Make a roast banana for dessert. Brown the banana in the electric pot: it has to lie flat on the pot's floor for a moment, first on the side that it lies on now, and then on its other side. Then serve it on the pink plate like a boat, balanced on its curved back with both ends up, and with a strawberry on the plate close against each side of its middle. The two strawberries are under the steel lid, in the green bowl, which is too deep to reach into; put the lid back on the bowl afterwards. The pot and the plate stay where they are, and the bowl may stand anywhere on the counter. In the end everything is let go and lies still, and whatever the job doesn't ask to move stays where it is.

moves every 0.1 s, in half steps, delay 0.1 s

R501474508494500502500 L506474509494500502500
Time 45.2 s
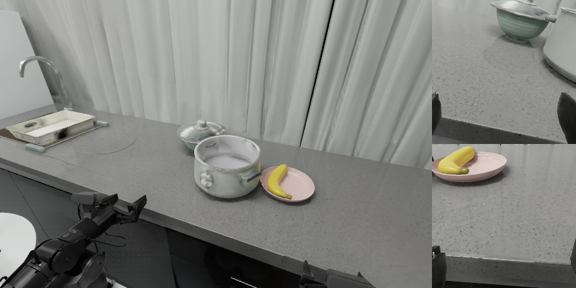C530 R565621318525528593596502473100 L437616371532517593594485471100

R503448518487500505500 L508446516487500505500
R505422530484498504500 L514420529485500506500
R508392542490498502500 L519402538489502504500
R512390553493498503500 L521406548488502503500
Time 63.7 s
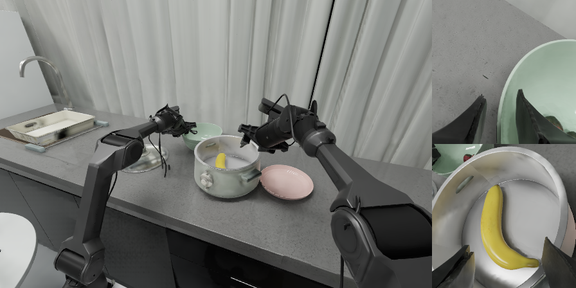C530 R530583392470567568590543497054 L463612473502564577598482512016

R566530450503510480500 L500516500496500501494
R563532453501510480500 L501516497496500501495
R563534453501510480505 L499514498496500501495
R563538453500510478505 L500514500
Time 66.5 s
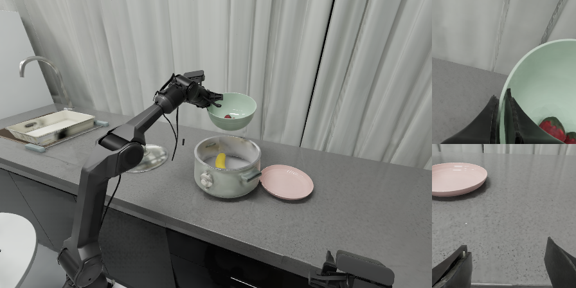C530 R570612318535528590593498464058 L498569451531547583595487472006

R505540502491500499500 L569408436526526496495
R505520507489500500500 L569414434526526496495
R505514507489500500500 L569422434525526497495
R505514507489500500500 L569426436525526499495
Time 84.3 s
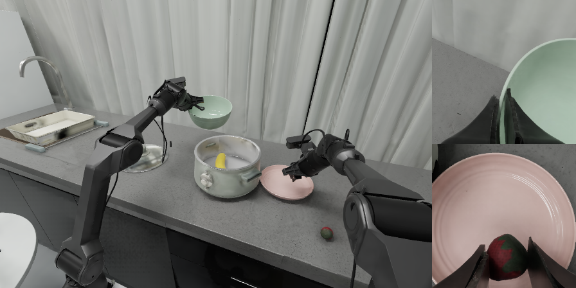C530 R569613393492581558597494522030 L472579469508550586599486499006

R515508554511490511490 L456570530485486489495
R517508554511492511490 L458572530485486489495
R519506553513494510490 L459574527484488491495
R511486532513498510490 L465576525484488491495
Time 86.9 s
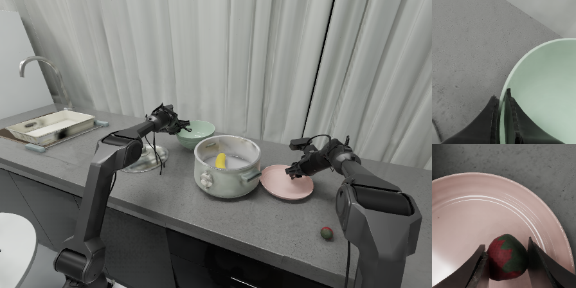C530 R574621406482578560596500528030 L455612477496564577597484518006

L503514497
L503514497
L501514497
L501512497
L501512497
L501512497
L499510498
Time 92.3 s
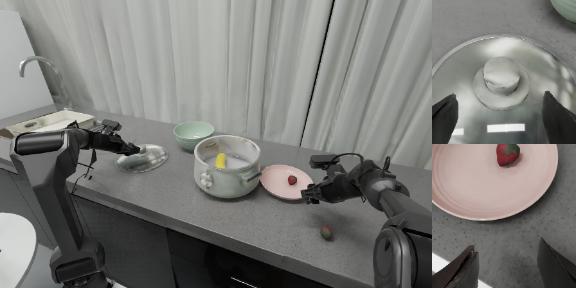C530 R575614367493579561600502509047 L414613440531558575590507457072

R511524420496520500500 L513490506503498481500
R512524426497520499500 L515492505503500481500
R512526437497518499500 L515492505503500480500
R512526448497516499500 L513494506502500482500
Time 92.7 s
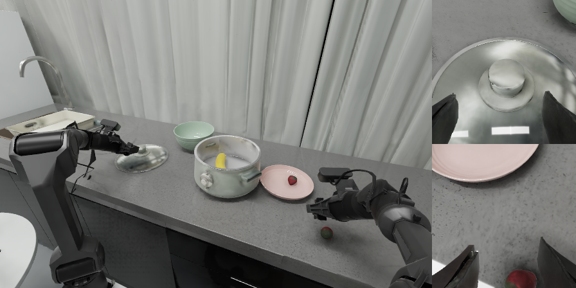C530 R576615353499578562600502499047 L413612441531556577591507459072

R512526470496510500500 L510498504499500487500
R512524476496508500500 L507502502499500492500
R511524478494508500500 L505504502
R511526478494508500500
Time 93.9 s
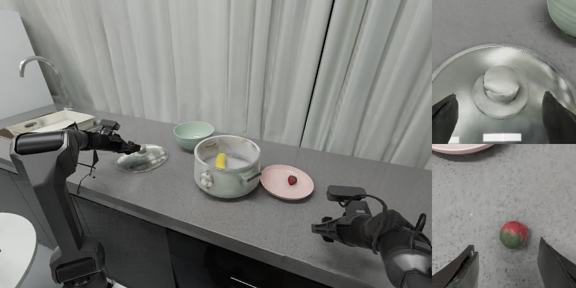C530 R576616341508575565599499488047 L415612441534554577591502459072

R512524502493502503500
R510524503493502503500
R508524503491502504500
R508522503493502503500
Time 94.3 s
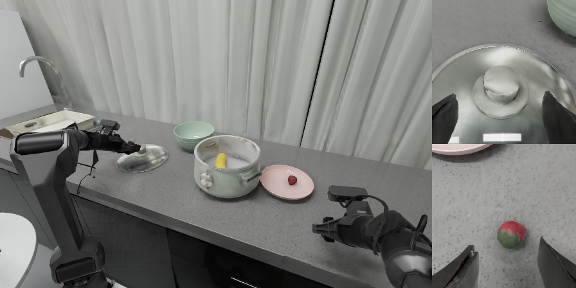C530 R576616341509576565599499487047 L415612441534554577591502459072

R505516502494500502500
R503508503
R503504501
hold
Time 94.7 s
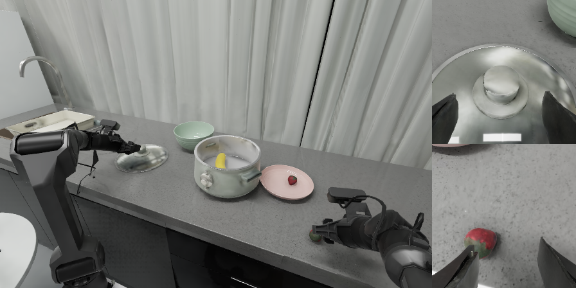C530 R577618341508578563599500487047 L415612441534554577591502459072

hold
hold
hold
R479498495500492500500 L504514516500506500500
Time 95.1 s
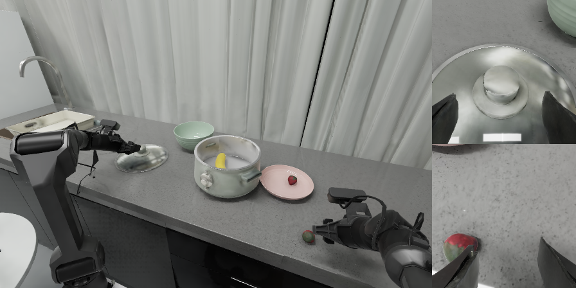C530 R577619341508578562599500487047 L415612441534554577591502459072

R457496489500484500500 L508530531500514500500
R438498486500478500500 L514534542500516500500
R427500479498474501500 L518528545503514501500
R446502483498482501500 L523518541504508500500
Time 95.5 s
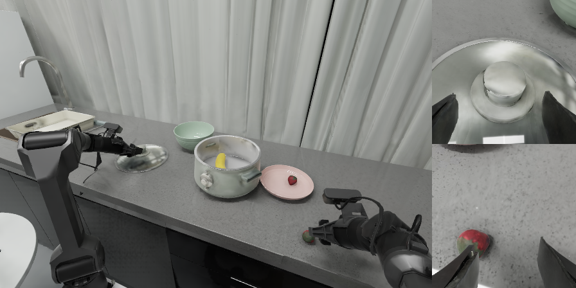C530 R573618340505577564600500493047 L415618446538555574589500454072

R469504487498488501500 L524510538504506500500
R484504491498494501500 L521508537
R489504494 L517506536
R489504494 L510498526505498502500
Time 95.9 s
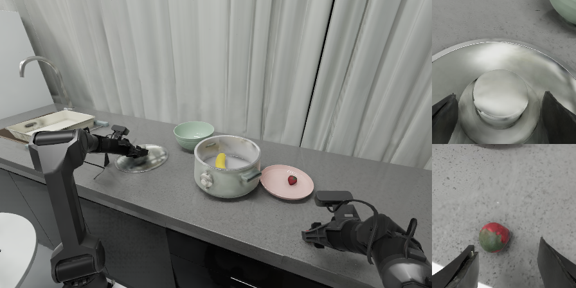C530 R568618339501577564600499499047 L419623451542555572587499451072

R489504494 L504490516505498502500
R490504496 L501490508504498500494
R492502497 L500488506504500500494
R497500497 L502488506505500502488
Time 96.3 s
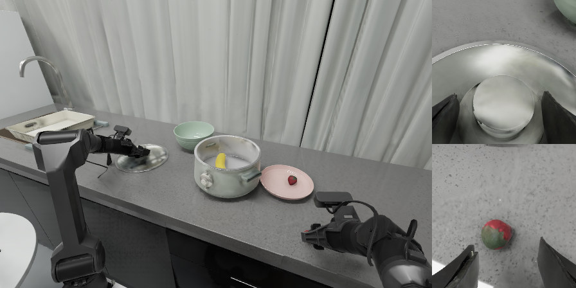C530 R568618338501577563600500500047 L420624453541555573587499452068

R499500498 L501488504503500503488
L503490503503500501488
L501492502503500501488
L500494500501500502488
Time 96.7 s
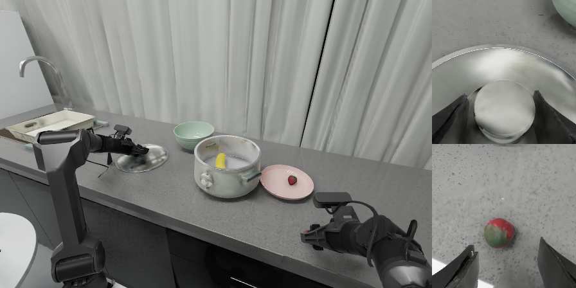C530 R567618338500577563600500501047 L420623454541554574587500451051

L499496498501500502488
L497472497500500500488
L493446494500500500488
L493420494500498500494
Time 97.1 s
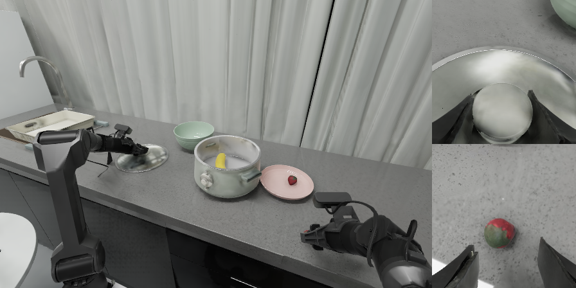C530 R567618338500577563600500501047 L421623454541554573587501451043

L495400493504500499494
L498380494507498497494
L500374494512496497504
L504376494510494498500
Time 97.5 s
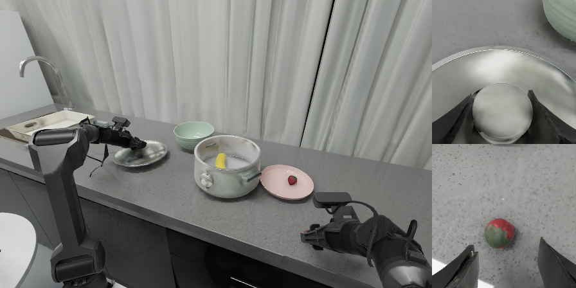C530 R567618338500577563600500501047 L420613452541557571587499451043

L507378497510494498500
L521384505510494498500
L532388511510494498500
L550402519510494498500
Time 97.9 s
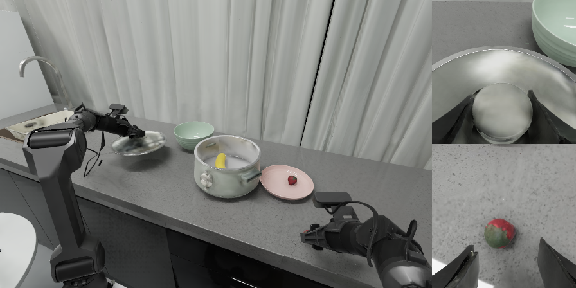C530 R567618338500577563600500501047 L423600451541557571587499451043

L557412529510494498500
L562426536512494497500
L562438542512494497500
L561452545514494497500
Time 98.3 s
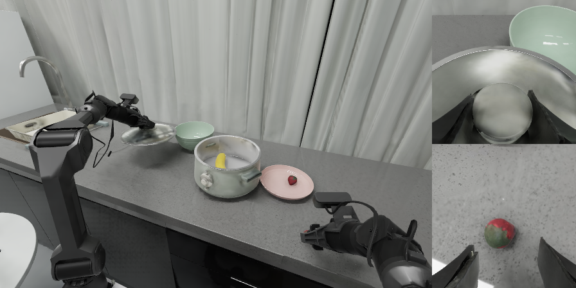C530 R567618338500577563600500501047 L434593454543558569586498449043

L558458548514492499500
L531456541517490500500
L525450542521488498500
L523446542523488497500
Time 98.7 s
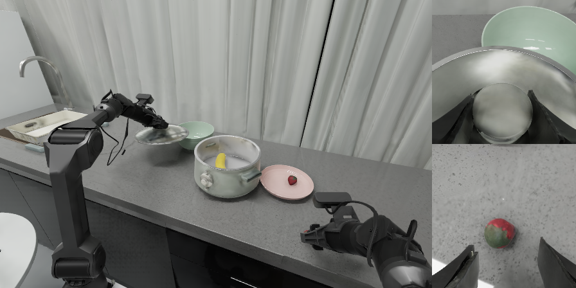C530 R567618338500577563600500501047 L446595457545561565584495446043

L522442545523488497500
L513440538523488497500
L509440533525488497500
L506440532525488499500
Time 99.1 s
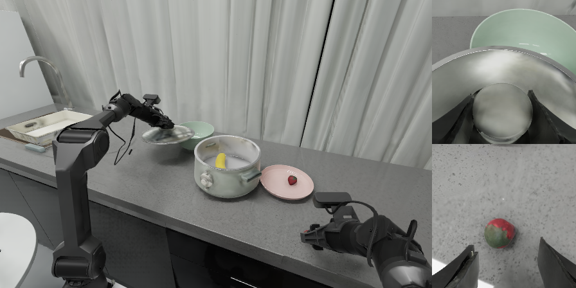C530 R567618338500577563600500501047 L452596459546562564584495446043

L505440535525488499500
L504440533525488499500
L504440531523488497500
L502442532523488497500
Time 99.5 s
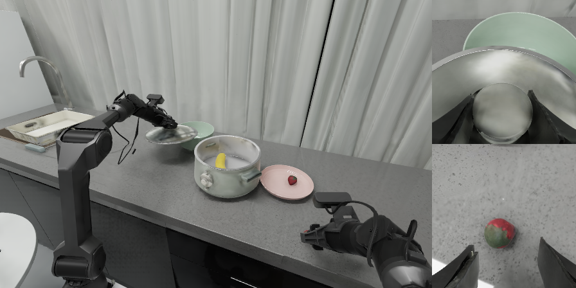C530 R567618338500577563600500501047 L455596460546561565584496445043

L504442531523488497500
L501442530525488497500
L496442527523488497500
L491442525523488497500
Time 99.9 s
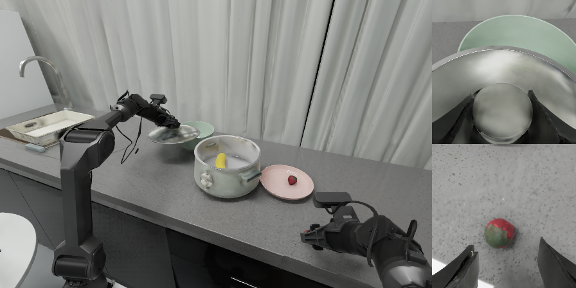C530 R567618338500577563600500501047 L458597461545561565584496445043

L488442524523488497500
L486442525523488497500
L486442525523488497500
L487444522523490497500
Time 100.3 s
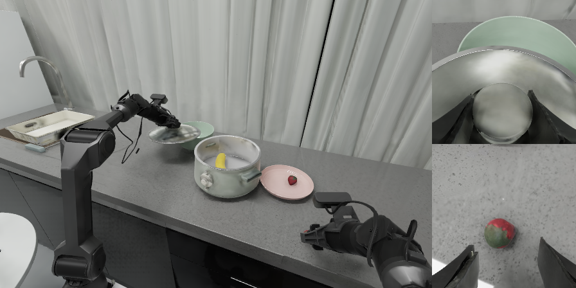C530 R567618338500577563600500501047 L458596462545561566584496446043

L488450520518492497500
L490460513514494499500
L494470507510496498500
L496482501506498500500
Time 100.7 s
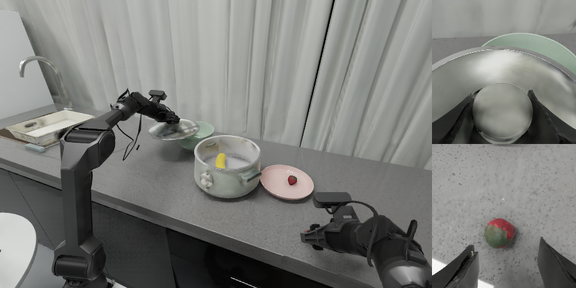C530 R567618338500577563600500501047 L457591464543556571586499448043

L498492501
hold
hold
hold
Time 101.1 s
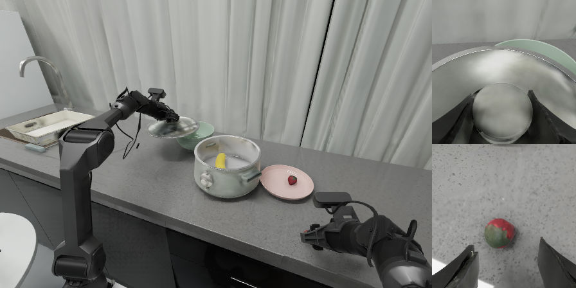C530 R567618338500577563600500501047 L457590465543554572586500449043

R493520514 L523502515499494498500
R486538525 L543504528499488498500
R488546535 L560506538499484498500
R495544536 L566514543497484499500
R500536537 L562518547498482501500
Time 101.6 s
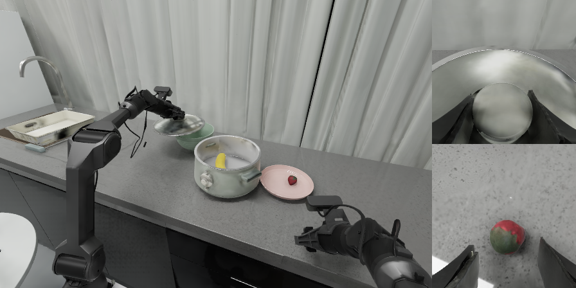C530 R565624341499578562600500502047 L464589468540553575589499454043

R501532536 L554514550501480502500
R501520525 L546514544501482502500
R501508514 L539518538501484504500
R501500508501500497494 L520524524502488506500
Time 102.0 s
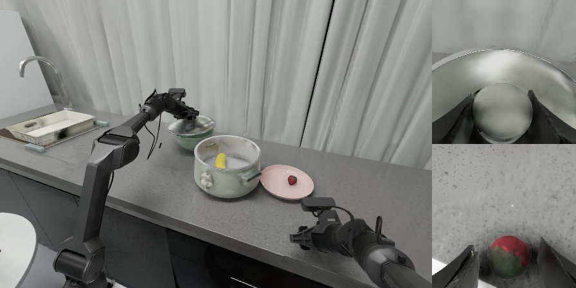C530 R565629345499578563600501500047 L475593476534554577592496461043

R500500506501498497494 L504528516505492507500
R500500504501498497488 L494526511507494506500
R500498504501498497488 L488522513509496507500
R500498504501500497488 L488510509509496505500
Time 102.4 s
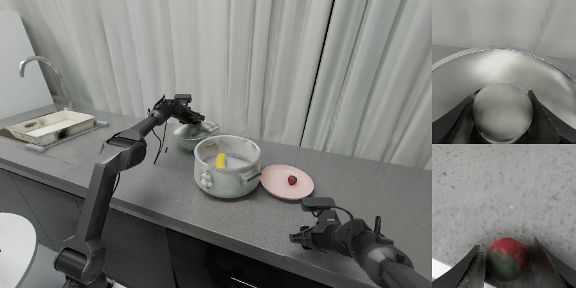C530 R565629346499578563600501500036 L479599477532556577593496464043

R501498502501500497488 L489504504506498504500
R501472502499500498488 L491500504504498505530
R501446502500500500488 L491500504502498506530
R497438520500496500494 L490504502500498506519
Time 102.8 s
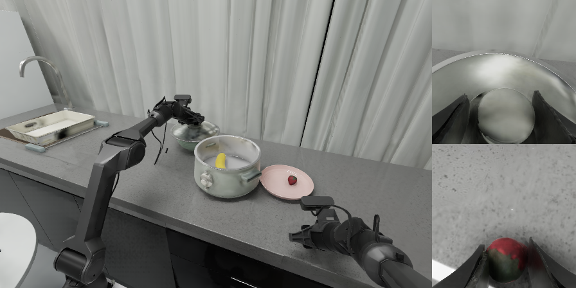C530 R565628346500578563600500500031 L479598478532553579593497464061

R496440538500492500494 L490518502498498507500
R494456556499488503494 L483506485497498508500
R494470565498488501504 L479488468497498508500
R491478570498486501500 L478466455
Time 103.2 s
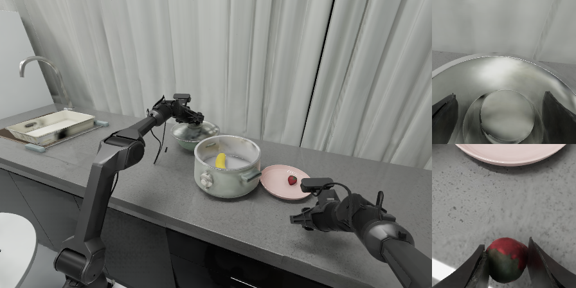C530 R565619354497578562600500504031 L477597477531553579594498465072

R490478573501486502500 L477456449
R490480573502486499500 L477458449
R490478573504486500500 L477468449495500504500
R488478574504486500500 L482492466493500505500
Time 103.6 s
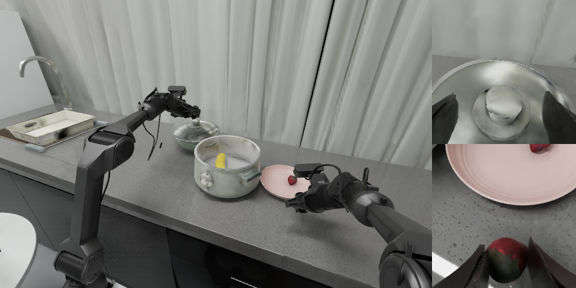C530 R564618366493579561599500512031 L475586468531550581594498465072

R486478572506486500500 L488514485491500506500
R486480572506488500500 L491530499491500506500
R488480572506488500500 L493538503490498506500
R491478547505490502500 L493536503491498506500
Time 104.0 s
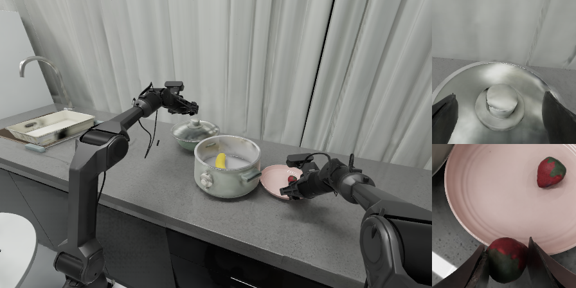C530 R563619379489579560598500518031 L474581465531550581594498465072

R490480540507492502500 L494534502491500506500
R489478539507492502500 L495530504493500505500
R488478539506492500500 L495522504495500504500
R489472526506494500500 L497516503
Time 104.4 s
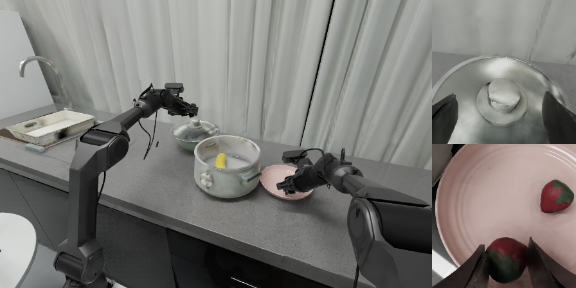C530 R563622387486579560597500522031 L473584465530552580594498465072

R490472519507494502500 L499510503
R491472516507494502500 L500504500
R492472518506494500500
R493468516506496500500
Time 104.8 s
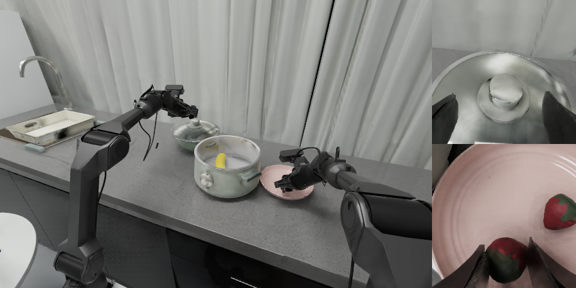C530 R562624392484579559597501525031 L473586465530553579594498466072

R491466514507496502500
R492466512507496502500
R492466512506496500500
R490464508508496499500
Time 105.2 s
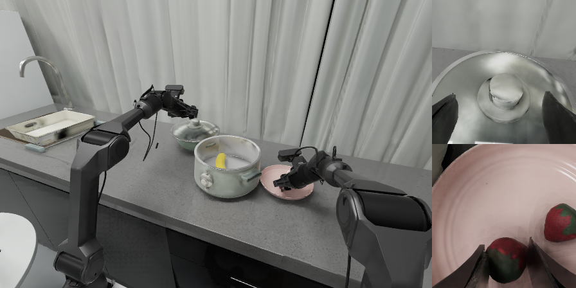C530 R562626395484580558597501526031 L473586465530554579594499465072

R491460504509496501500
R493458498509498501500
R495454498509498501500
R495454498509498501500
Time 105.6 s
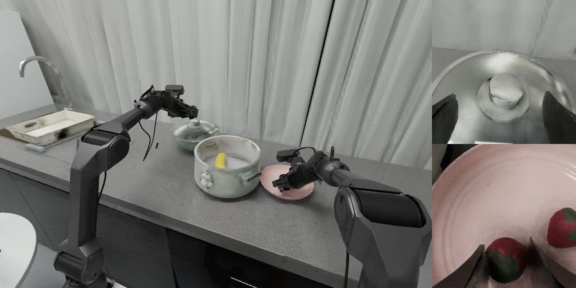C530 R562627395483580558596501527031 L473586465530554579594499465072

R495454498509498501500
R497458497509498501500
R497466499506500500500
R500480500
